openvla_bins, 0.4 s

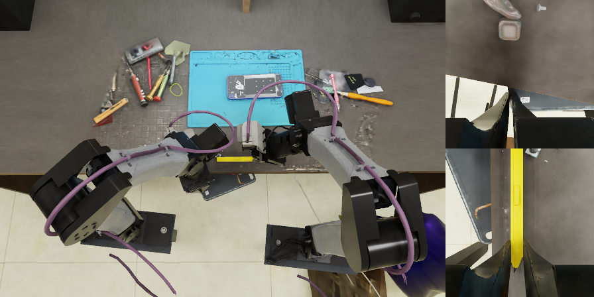R 83 23 859, -72 22 66, 0 -95 31, 11. L -62 106 896, 2 27 96, 94 -34 7, 3. Camera 875, -1 -27 -96

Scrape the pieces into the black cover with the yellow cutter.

109 89 144 128 128 129 2 115 128 128 129 128 128 0
